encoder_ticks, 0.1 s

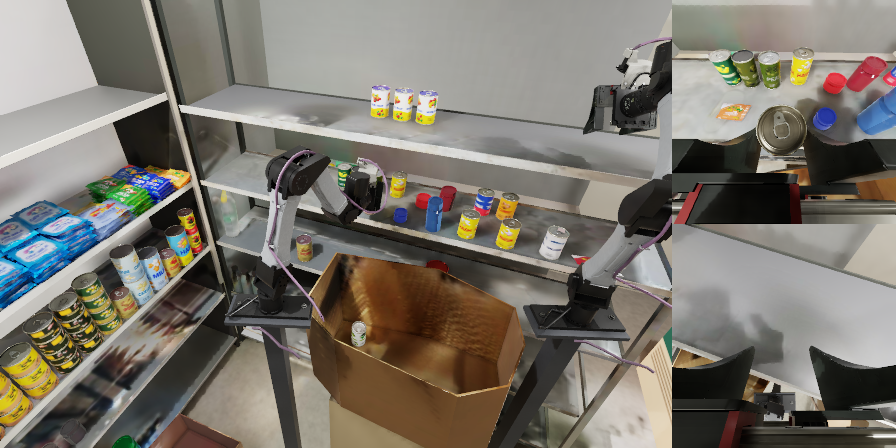R joints -17 75 116 -75 -14 -9, 275 -446 416, 84 -1 -55, -1 -100 0, 87. L joints -39 108 47 49 -21 -4, 416 131 100, 93 -31 -20, -32 -95 0, 57. Camera -650 189 779, 80 4 -60, 5 -100 0
1857,2900,3366,1194,1894,1943,87,1600,3273,2577,2605,1811,2000,57

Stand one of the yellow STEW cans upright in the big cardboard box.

1857,2900,3366,1194,1894,1943,87,1526,3154,2496,2582,1733,1981,16
